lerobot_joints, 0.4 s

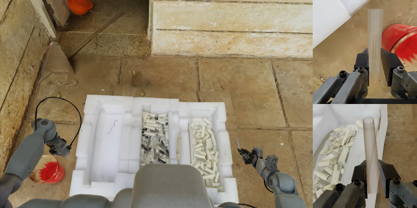R joints -109 35 54 100 54 -19 -26, 387 -437 268, 69 32 -65, 26 -95 -18, 17. L joints 47 -11 8 -87 22 -27 70, 326 535 230, -8 3 -100, -83 55 8, 17. Camera -16 37 1503, 47 0 -88, 4 -100 2
{"right_j1.pos": -109.3, "right_j2.pos": 35.0, "right_j3.pos": 53.7, "right_j4.pos": 99.7, "right_j5.pos": 54.3, "right_j6.pos": -18.7, "right_j7.pos": -25.6, "right_grip.pos": 17, "left_j1.pos": 46.7, "left_j2.pos": -10.8, "left_j3.pos": 7.6, "left_j4.pos": -87.5, "left_j5.pos": 21.9, "left_j6.pos": -26.9, "left_j7.pos": 70.2, "left_grip.pos": 17}

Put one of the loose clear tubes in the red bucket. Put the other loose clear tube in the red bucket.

{"right_j1.pos": -107.5, "right_j2.pos": 33.2, "right_j3.pos": 50.6, "right_j4.pos": 104.5, "right_j5.pos": 53.4, "right_j6.pos": -18.5, "right_j7.pos": -26.1, "right_grip.pos": 0, "left_j1.pos": 45.6, "left_j2.pos": -12.9, "left_j3.pos": 8.5, "left_j4.pos": -77.4, "left_j5.pos": 21.6, "left_j6.pos": -31.2, "left_j7.pos": 73.8, "left_grip.pos": 0}
